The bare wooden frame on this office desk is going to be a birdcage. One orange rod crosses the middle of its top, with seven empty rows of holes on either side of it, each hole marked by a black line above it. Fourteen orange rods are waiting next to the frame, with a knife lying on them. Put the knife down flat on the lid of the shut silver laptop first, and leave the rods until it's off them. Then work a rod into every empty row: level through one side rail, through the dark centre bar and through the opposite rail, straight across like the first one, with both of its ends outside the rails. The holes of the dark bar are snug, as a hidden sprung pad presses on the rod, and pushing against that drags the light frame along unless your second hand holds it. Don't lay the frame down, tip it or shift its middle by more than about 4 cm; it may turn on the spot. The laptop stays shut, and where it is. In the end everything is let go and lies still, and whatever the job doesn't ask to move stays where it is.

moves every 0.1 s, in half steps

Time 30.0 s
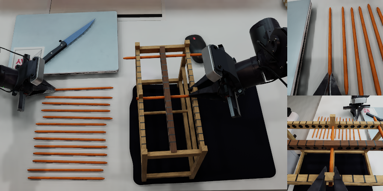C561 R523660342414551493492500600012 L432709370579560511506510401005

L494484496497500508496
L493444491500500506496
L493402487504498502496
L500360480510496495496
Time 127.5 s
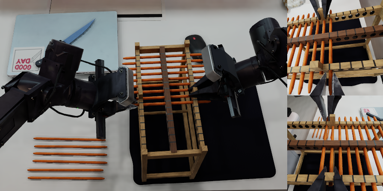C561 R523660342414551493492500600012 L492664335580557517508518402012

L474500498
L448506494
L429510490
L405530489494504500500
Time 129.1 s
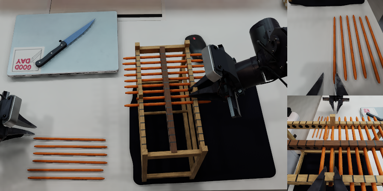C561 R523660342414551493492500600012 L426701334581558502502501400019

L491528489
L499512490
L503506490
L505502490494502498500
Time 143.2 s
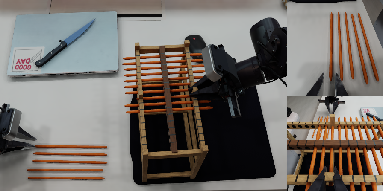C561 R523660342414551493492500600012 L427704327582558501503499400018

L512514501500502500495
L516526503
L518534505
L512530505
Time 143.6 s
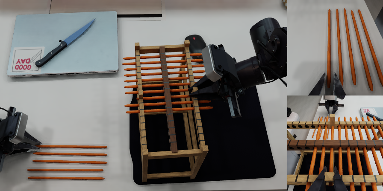C561 R523660342414551493492500600012 L429708327581558500501499400014

L506522506
L500516504
L498516502
L496516502500502504486
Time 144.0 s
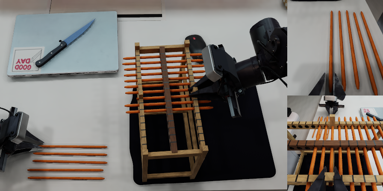C561 R523660342414551493492500600012 L430709328583556502503499400010

L496516500500502506486
L496516496500502506495
L494516496500502506500
L492516497499504508500
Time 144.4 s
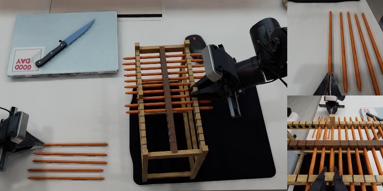C561 R523660342414551493492500600012 L431709328584555503504500400005

L492500497499504508496
L492486495499504508496
L494446494504500506496
L500404494508498501496
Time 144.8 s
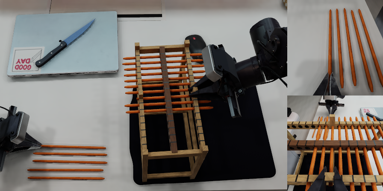C561 R523660342414551493492500600012 L429705327580560501500501400005

L511364493515492493496
L517348489519490487496
L527344486521488486496
L535348485521488484496
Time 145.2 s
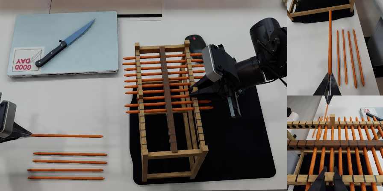C561 R523660342414551493492500600012 L431681324578561510503513401005

L545370489515490485496
L555394492509492485496
L564432499503496484496
L568458505503496484496
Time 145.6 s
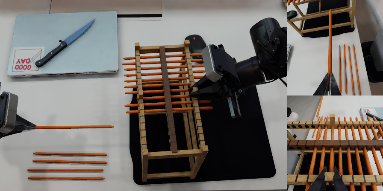C561 R523660342414551493492500600012 L439667322579560514505517402005

L567474509503496486496
L565476511503496486496
L551474510503496486496
L538476507503496486496
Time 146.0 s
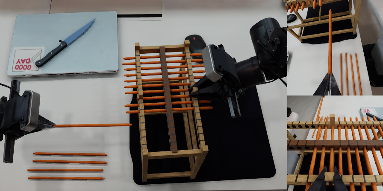C561 R523660342414551493492500600012 L448668323579560515506517402005

L526476504503498486496
L522476502501500488496
L516476501501500488496
L514476501503500488496
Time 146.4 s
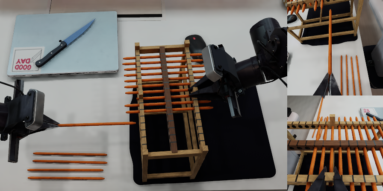C561 R523660342414551493492500600012 L450667323579560516507516402005

L510476501505500488496
L510478501505500488496
L512478499503500488496
L512478501503500488496
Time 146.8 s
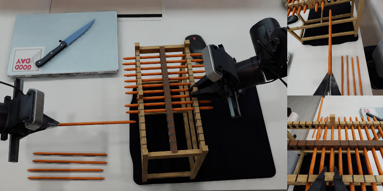C561 R523660342414551493492500600012 L450667324579559517508517402005

L510480501503502490496
L506486500503502492496
L504492498
hold
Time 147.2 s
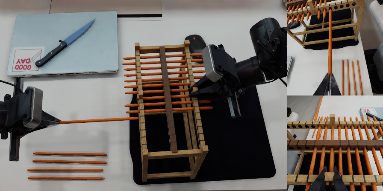C561 R523660342414551493492500600012 L451665324582555517508518402005

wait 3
L502502500
L502504502
L504504502
L504502502
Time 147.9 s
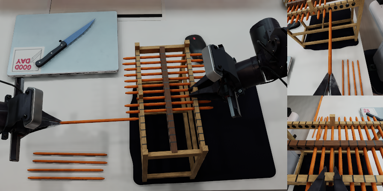C561 R523660342414551493492500600012 L452665324582555517508518402005

L506502502
L506502502
L506500502
L504500502
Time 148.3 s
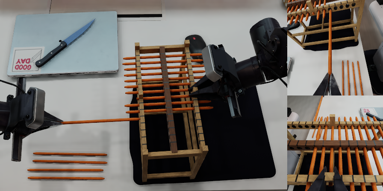C561 R523660342414551493492500600012 L452665324582555516508518402005

L504500502
L504500502
L506500500
L506500500
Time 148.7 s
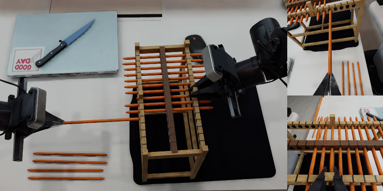C561 R523660342414551493492500600012 L453665324582555517508518402005

hold
hold
hold
hold
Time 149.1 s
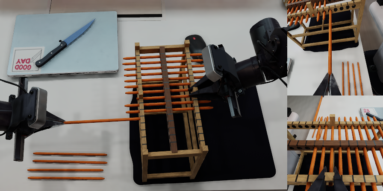C561 R523660342414551493492500600012 L454665324582555517508518402005

L512500503500498502496
L524498502
L540496503500496506496
L548496502497496508496
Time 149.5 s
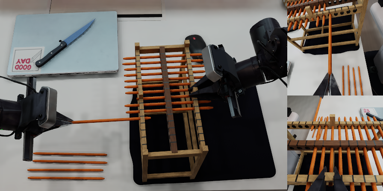C561 R523660342414551493492500600012 L459664324581556517508518402005

L548498504498496506496
L542500505
L538502507
L538502507
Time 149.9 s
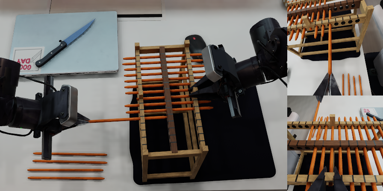C561 R523660342414551493492500600012 L468664324580557517509517402005

L542502507
L546502508
L552502508
L554502508
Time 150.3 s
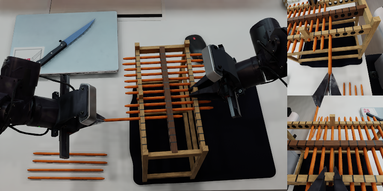C561 R523660342414551493492500600012 L476664325580558518509517402005

L558502508
L558502508
L560500509
L560498509
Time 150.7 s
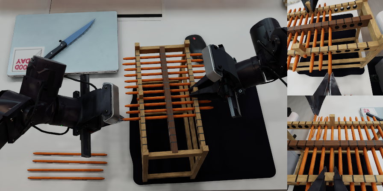C561 R523660342414551493492500600012 L486664326579558518509517402005

L550498508
L536498507
L520498506
L512500505
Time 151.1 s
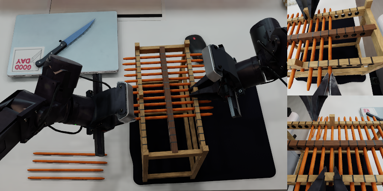C561 R523660342414551493492500600012 L491664326579558517509517402005

L508500505
L506498504
L506498504
L506500504
L504500504
